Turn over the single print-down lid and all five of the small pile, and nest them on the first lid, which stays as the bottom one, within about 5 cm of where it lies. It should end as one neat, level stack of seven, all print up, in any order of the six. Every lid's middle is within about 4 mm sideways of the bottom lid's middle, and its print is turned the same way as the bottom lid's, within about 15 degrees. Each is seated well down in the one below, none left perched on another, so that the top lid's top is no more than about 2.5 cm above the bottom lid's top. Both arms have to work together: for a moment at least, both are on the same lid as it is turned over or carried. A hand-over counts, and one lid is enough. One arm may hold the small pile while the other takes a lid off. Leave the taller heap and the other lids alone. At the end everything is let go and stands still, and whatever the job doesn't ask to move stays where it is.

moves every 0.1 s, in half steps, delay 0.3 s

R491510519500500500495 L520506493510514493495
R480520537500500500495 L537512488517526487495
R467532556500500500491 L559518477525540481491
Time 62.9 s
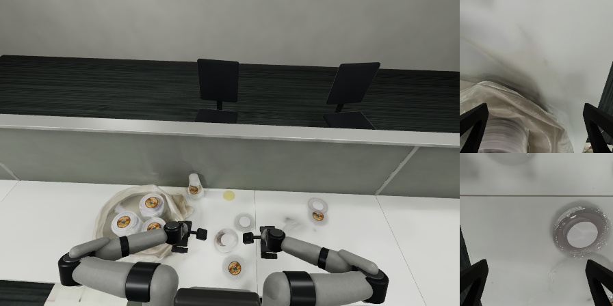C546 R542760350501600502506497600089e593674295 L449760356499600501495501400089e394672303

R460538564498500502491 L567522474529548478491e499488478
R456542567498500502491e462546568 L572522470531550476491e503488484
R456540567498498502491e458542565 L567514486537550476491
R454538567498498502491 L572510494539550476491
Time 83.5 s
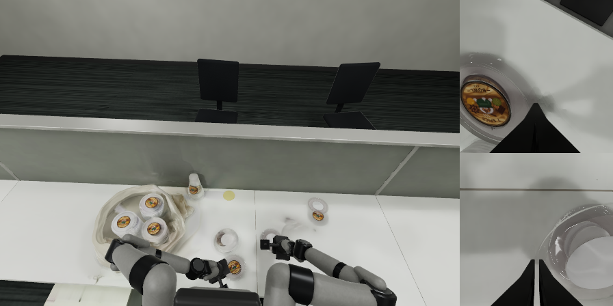C546 R553783353468593517507485599004e599679283 L496797333528595511411531465000e411697322

R505494484513502523500 L496494500
R503494484515502523500 L496484498
R501492484513502523500 L498464500500500498506
R503492486513502523500 L496452504502500496506
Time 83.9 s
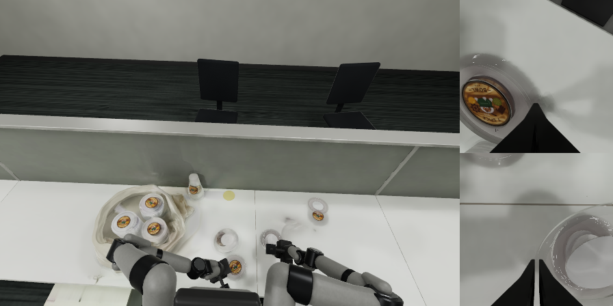C546 R553781350452584526511476596004e599676280 L496798333528595511411530465000e411696323

R503492486515502523500 L497442514509502477511
R503494484515502523500 L501434518516504459510
R503494484513500523500 L493436524521504449518
R501494486513498523500 L496436528523506443514
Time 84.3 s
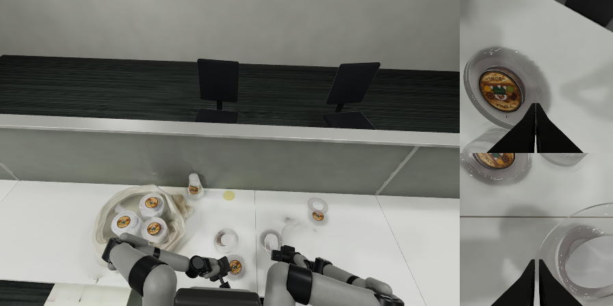C546 R552780346438571535517469594004e599678279 L498788334536592513414538466005e407692320

R499494490513500519500 L495452520517504455514
R496494496511500513500 L493470518512502469507
R498494502506500506500 L496488504505502484500
R501494510 L498498502
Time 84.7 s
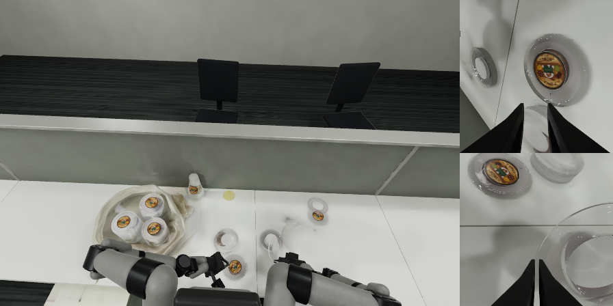C546 R553780341429558539522466591004e599680279 L498776338565572522432569475023e401686314

R501492512
R501492510
R501492510
R498494508
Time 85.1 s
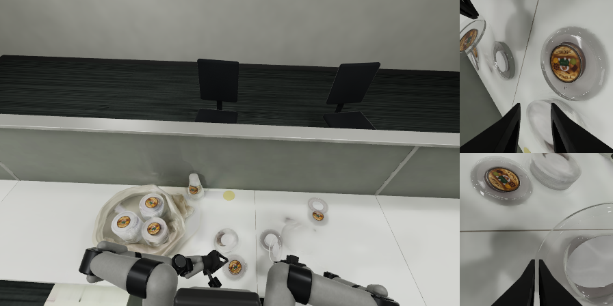C546 R553780340427554541524464590004e600683279 L497774339573564525440577478028e399686311

R498496506
R500498504
hold
hold
hold
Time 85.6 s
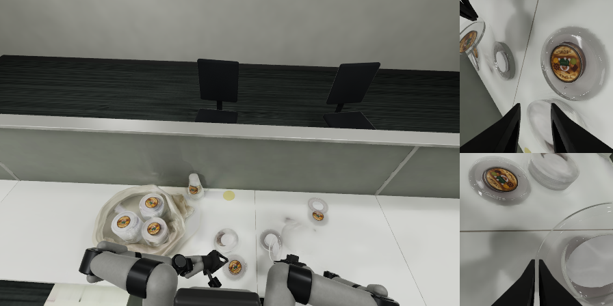C546 R553779341427554542524464590003e600682279 L497774340573564524440577478028e399686311

R501504512493498486500
R501508522484498473500
R500506532478500459500
R506508536473502451500
R504506536469500450500
R502506538469500450500
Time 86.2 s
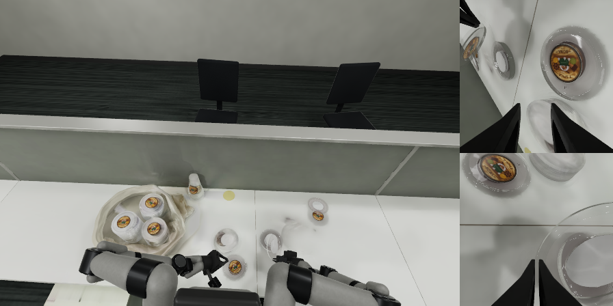C546 R553781345435566537518466592003e599680280 L497774340573564524439577479028e399686311

R494506540471498452500
R492506543473498453500
R490512537475498457500
R486516533478498463500
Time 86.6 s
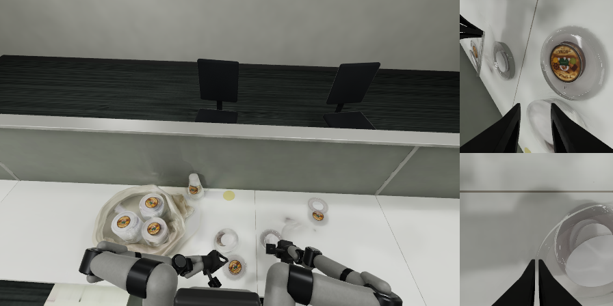C546 R556784352471594517509485598003e598680284 L497774340573564524439577479028e399686311

R487528523484500475500
R493542510489500487500
R496540496492500494500
R502534494
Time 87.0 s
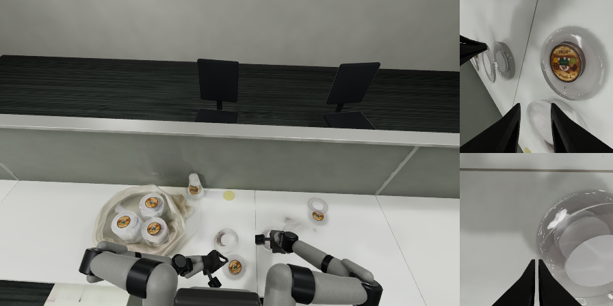C546 R555787360497600504506496600003e596690293 L497774340573564524439577479028e399686311

R501528490496502498514
R501526488496502500507
R501520490498500500509
R505518490498500500505
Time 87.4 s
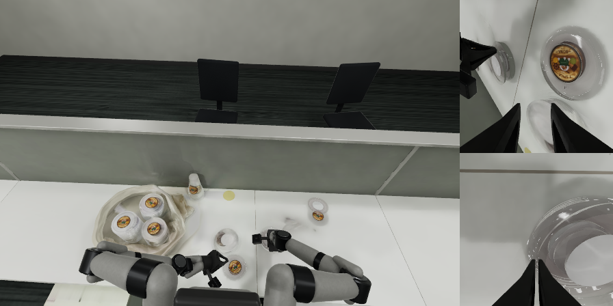C546 R555792361500600501505499600007e594695297 L497774340573564524439577479028e399686311

R504516494
R504516492
R502512492498500500495
R501510490496502500495
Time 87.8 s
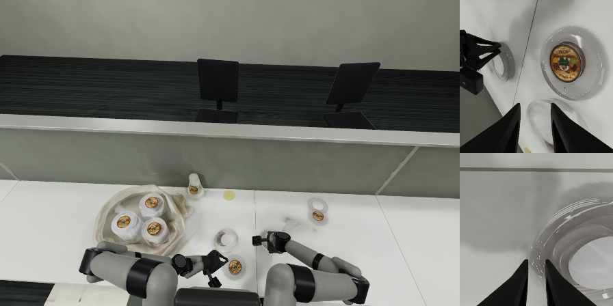C546 R555794361500600501506499600016e593697297 L497774340573564524439577479028e399686311

R501510490496502500494
R501510490496502500495
R501510488496500500495
R501508490
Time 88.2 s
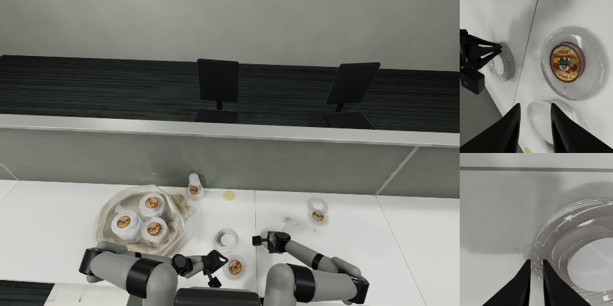C546 R555795361500600502505498600009e593697297 L497774340573564524439577479028e399686311

R501508490
R502506492
R502506492
R502506492498500500506
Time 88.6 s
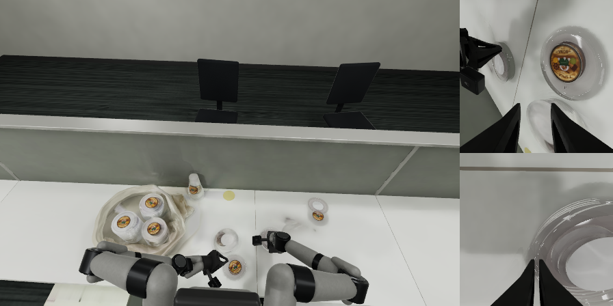C546 R556795361500600502505498600004e593697297 L497774340573564524439577479028e399686311

R502506492
R502506492
R502506492
R500506492
R500506492
R500506492
R500506492
R500488492
R502472492
R500452492500500504500
R500436500506502508500
R502442498515500517500
R502454494520500527500
R505470478520502533500
R504480468520500537500
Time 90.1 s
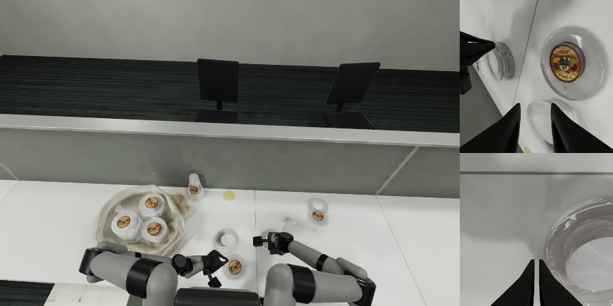C546 R554787358492600504505497600004e596690292 L497774340573564524439577479028e399686311

R502482466522500541500
R502482468525502543500
R508486467525502543500
R506488464525502545500
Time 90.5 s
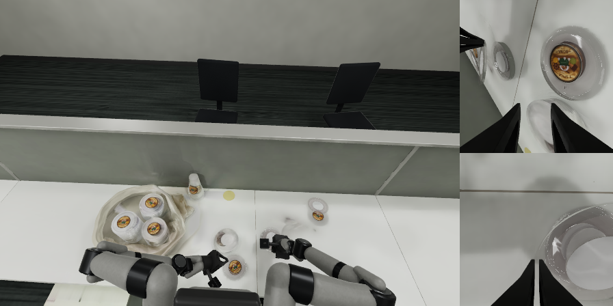C546 R552782353465592519507483598004e599680283 L497774340573564524439577479028e399686311

R502490464525502545500
R498488466525502545500
R498490474518500535500
R499494480514500525500
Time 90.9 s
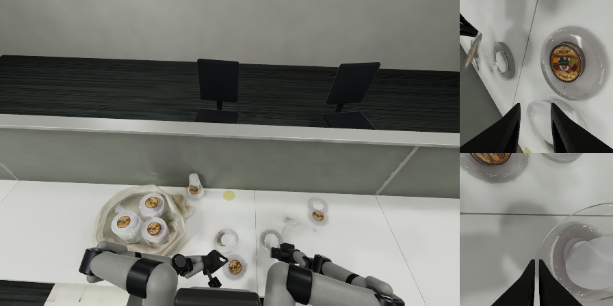C546 R553779348441574533515470594004e599677279 L497774340573564524439577479028e399686311

R494492494511500513500
R494494502504498504500
R496494508
R499492510
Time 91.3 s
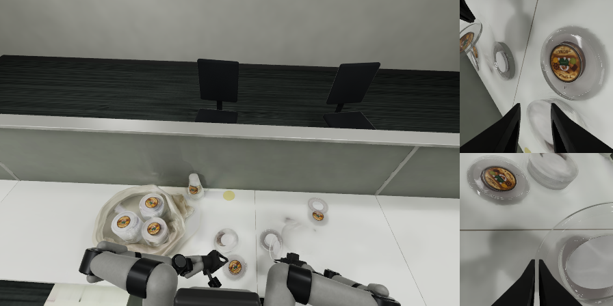C546 R553778341426554541524464590003e600682279 L497774340573564524439577479028e399686311

R498494508
R498492506
R498494504
R498496504
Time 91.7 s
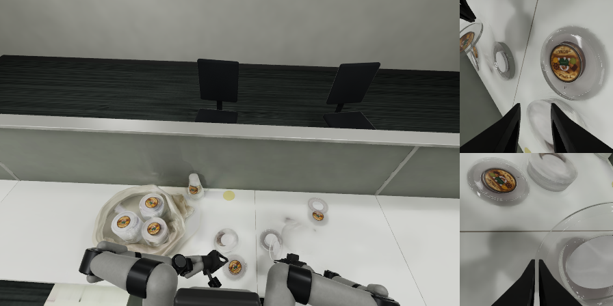C546 R553778342426553541524463590003e600682279 L497774340573564524439577479028e399686311

R498496504
R498496502
hold
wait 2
R493496512512500491500 L503482514490488499500
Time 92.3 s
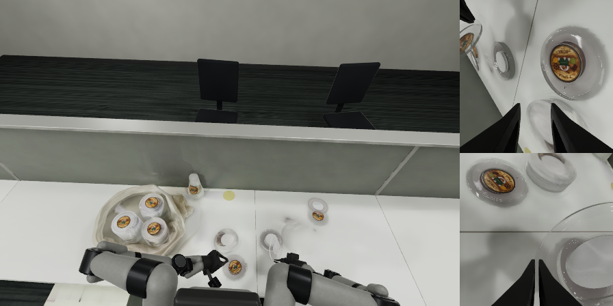C546 R553778342426553541524463590003e600682279 L497774340573564524439577479028e399685311

R486490527523498485500 L508464530478476499500
R479484543537498476500 L515442545468464496500
R475484550542498469500 L515434553464458496500
R469478554544496469500 L513432557462454496500
R469480550544496471500 L515432553460454496500
R471480550544496471500 L517432551460456496500
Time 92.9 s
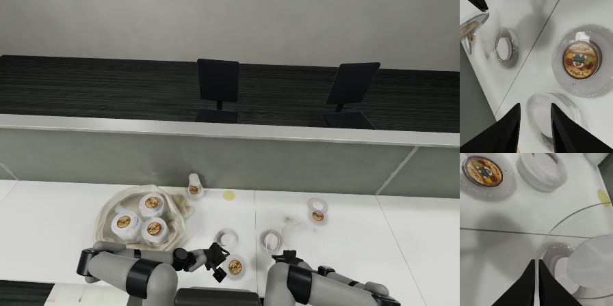C546 R550776348433555550515444581003e600682279 L499766346569567526447572454028e398684311

R469480550542496471500 L517434549460456496500
R469478552544496471500 L519434547460456496500e522480535
R469478552544496471500 L525432543460458494500e531478542
R465480550544496471500 L523428551464458496500
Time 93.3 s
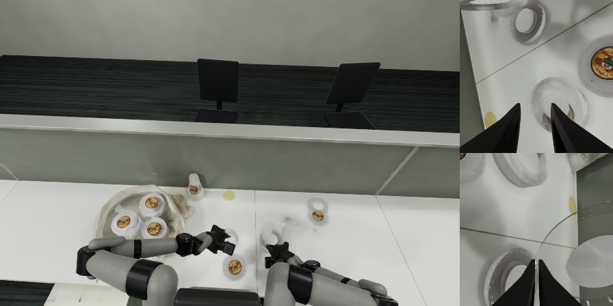C546 R544772360444550566495418557003e599685281 L501752361560575529475552418028e399680314

R465478548544496471500 L519430557464456496500
R465480546544496471500 L523442545460458494500
R467482546542494471500 L525448545460458496500
R467484548542496471500e488572501 L530466536460458496500
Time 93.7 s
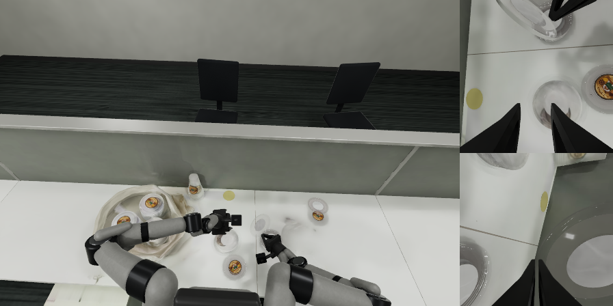C546 R539767371452538579473408528003e599693283 L504738371554581524506525403028e406679322

R473488548542498471500e484576499 L536480532460458494500
R476494531533498478500 L537508514468468496500
R479500521521498485500 L532536502474476498500e541514524
R495502514512502491500 L521528491486490499500e521500511
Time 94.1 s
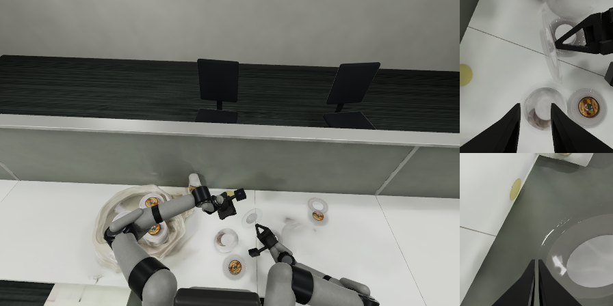C546 R533761382455520587452412495003e596703285 L508729381550585518538497407028e415682331

R502504504 L508506498
L506488500
R504504498 L504492498
R504504498 L504494496
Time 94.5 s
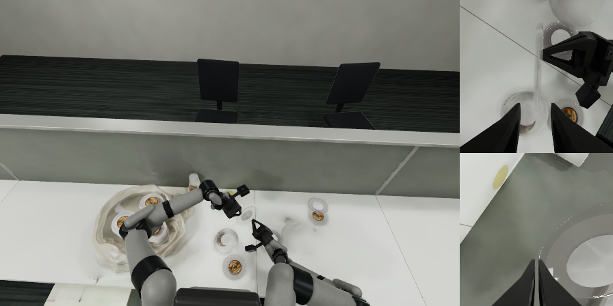C546 R529761385455515588447416487003e594709285 L512735381549586513548486413028e421686335

R504504500 L506494496
R502504500 L504496498
hold
hold
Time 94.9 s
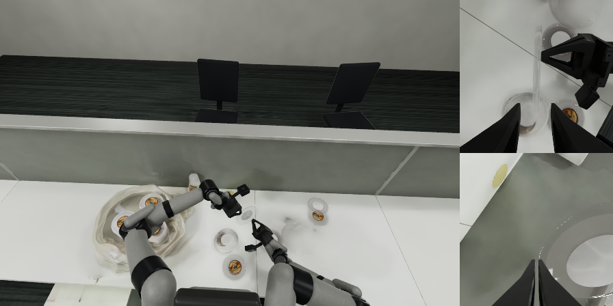C546 R530761385455515588446417487003e594710285 L512735381549586513547487413028e421685335

hold
L514514501
L528532506
L533542510500500500495
L526554506498500502495e527514510
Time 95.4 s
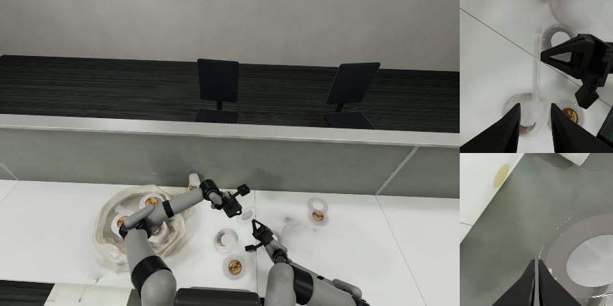C546 R530761385456515588446417487003e594710285 L513734381549586513547487413028e423686336

L518544505498500502491e520504507
Re501510488 L512530505500500502494
Re501510488 L508510508502500500491
R494500494 L500506506500500500491
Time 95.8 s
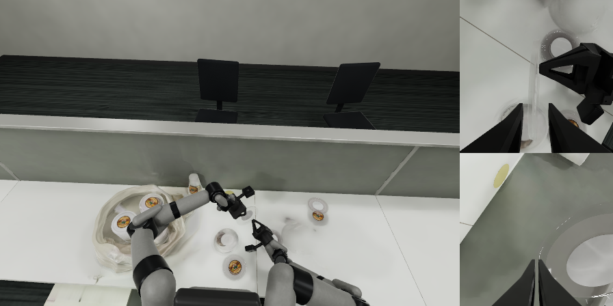C546 R530761385456515588446417487003e594710285 L518744382549586512547486413021e427688338

R494498496 L498506502500500500493
R498494500 L498506502500500500495
R498494502 L498504502500500500495
R498496500 L500504502500500500495
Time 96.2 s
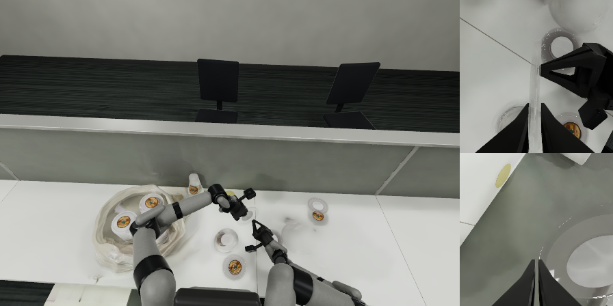C546 R530762384456515589446417488003e594711284 L519744383549586513547486413007e428689338

L500502500500500500495
L500502500500500500495
L500502500500500500506
R500498500500498500514
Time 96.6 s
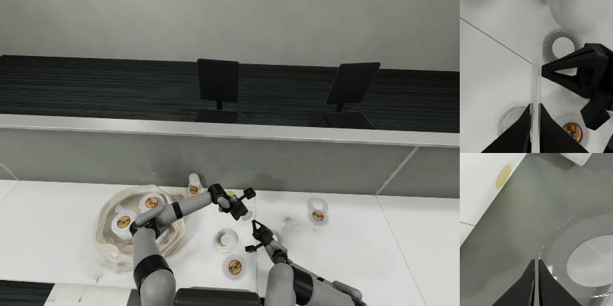C546 R530762384456516589446417488003e594711284 L519744383549586514547487413005e428689338

R500498500500498500513
R511498479500500500508
R522496461 Le502484500
R535498446494504500500 L489506511504504502500e496480498
R536502438486508503500 L475510523506506504500
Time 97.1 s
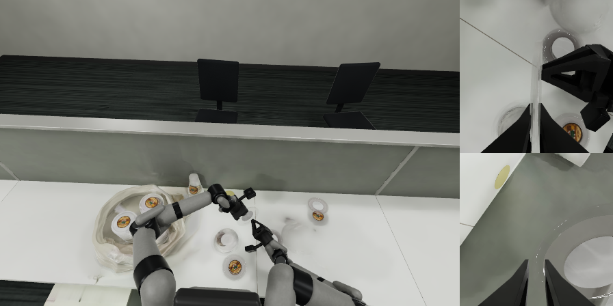C546 R530761384455515588446417487015e595709283 L520744383549586513547487413005e428688338

R541518451472518502500 L472522500522520503500
R540528466460524500500 L470532470534534504500
R537530478450530501500 L474540437538546506500
R535528484446534503500 L473536442540546506500
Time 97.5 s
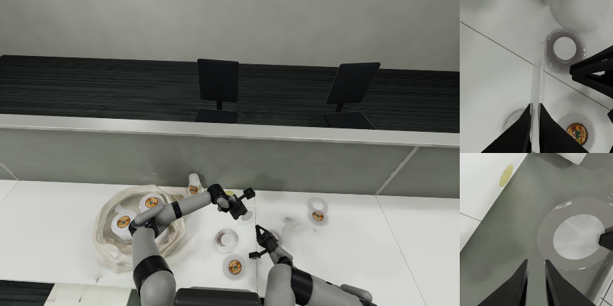C546 R536760373460522589447415497015e598700280 L517746386550585518541495409005e425687336

R535528488448534501505 L470536440541546508500
R533528484448532503505 L473534442542546506500
R533530484446534503505 L475532441542546506500
R533528484446534501500 L472534440542546506500
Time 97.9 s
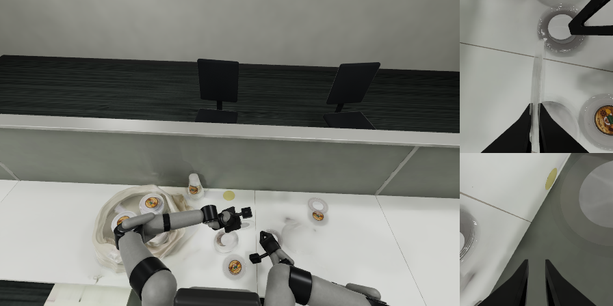C546 R541766370475550583452419534016e600692280 L514754374553582523512519403005e417684331

R529526484446534503500e491478523 L475532441544546505500
R525522488448534505500e490482531 L477532443544546503500
R530518498450532503500 L479530441542546504500
R532516502452532501500 L475532445542546506500
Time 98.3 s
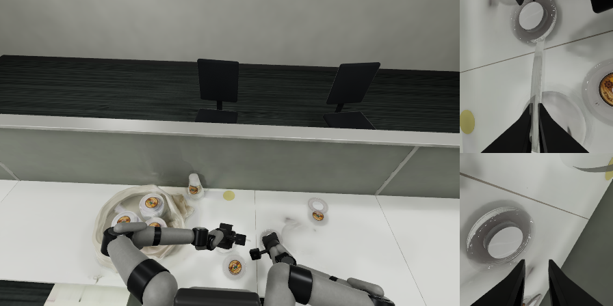C546 R547774364493582557469444577021e599687282 L508764360559575529475551418005e411681325

R529526486448534503505 L473534446544546505500
R527530482446534505505 L477534445544546505500e494514492
R521520489458528504500 L487526453532538504500e487522489
R516514495468522502500e488506533 L488524463522526503500
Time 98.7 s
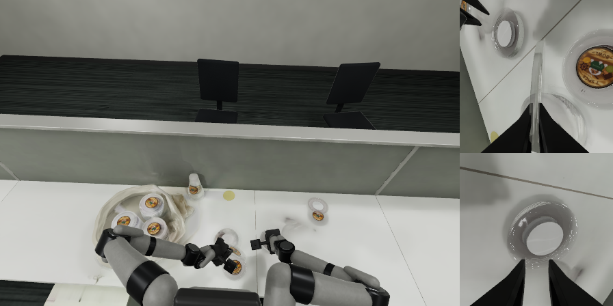C546 R552779361500597523490477597023e598687288 L503771348566568531450571450005e409680322

R506510496482512501500e491498521 L487516481512512501500
L494506492
hold
L498496502
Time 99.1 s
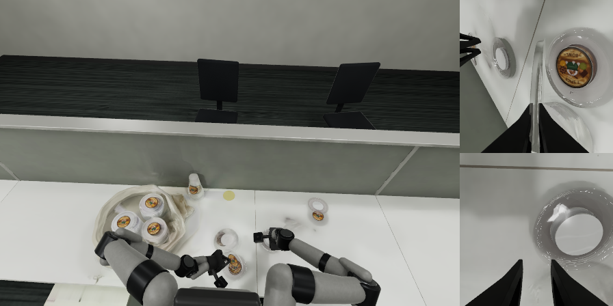C546 R556782360500600501505499600025e596690293 L500776339571565528440576475005e409682321

R504500496
R502500498
hold
hold
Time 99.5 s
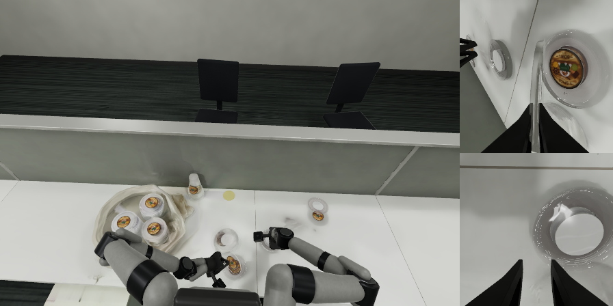C546 R556782360500600501506499600025e596690294 L500776339571565528440576475005e409682321

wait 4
R502526500 L508516500
R502550498 L514532499
R498562494 L510530497
R494560496 L506514496e487526489
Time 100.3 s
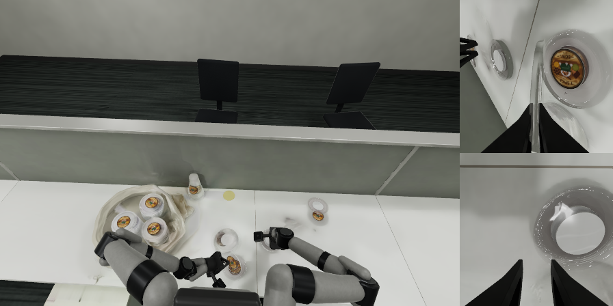C546 R556783360500600500507500600025e595691294 L500776340571564529440576476005e409683321

R496544500 L500506500498502500514e481520483
R496530502 L492510494494500502509
R496520504 L483522487496500502514
R496520504 L481530485498500502509
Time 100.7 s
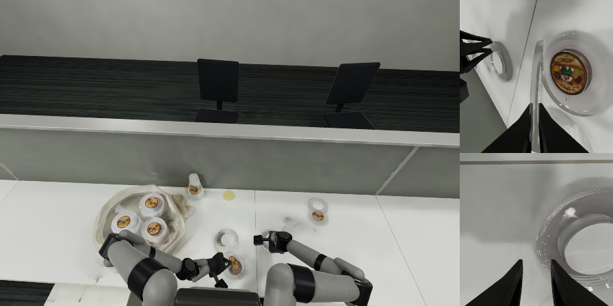C546 R557794359500600498508502600025e594697295 L503779341572563530441578478009e409688322

R496512502502496500495 L467546482496500504510
R498510498502496500495 L461552480496500504505e483530479
R498508494500498500491 L463550482496500508500e483528479
R498508494500498500491 L465550480493498510500
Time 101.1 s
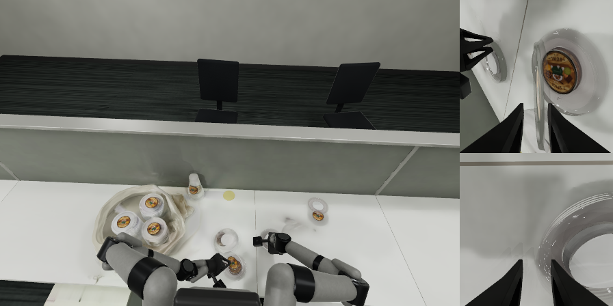C546 R556796360500600500507500600024e593699296 L499784339571564529440577476025e407691320

R498508492500498500492 L459536482487500525495
R498508492500498502494 L449526477484502537495
R498508492500498502495 L457520483481500547491
R498508492498498500495 L461530486477498555491
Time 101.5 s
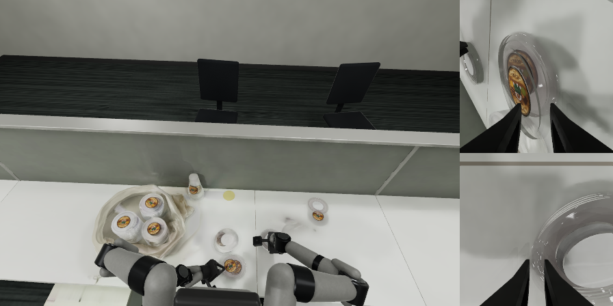C546 R556796361501600500506500600012e593699296 L493792336567569527436572474026e405693318

R498508494498498500495 L484518495486500533491
R500508494 L504502496494502508493e500504502
R500508494 L502500496498500500494e494504494
R500508492 L498502492496500500495
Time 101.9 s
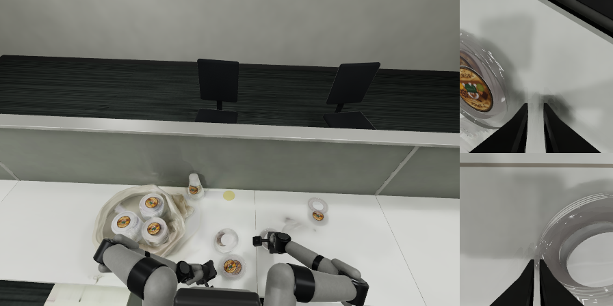C546 R556796361500600501506499600005e593699296 L485798334539590516416543467012e406689319

R500508492500500500506 L500500494
R500508494 L500502496
R500508492
R500508492
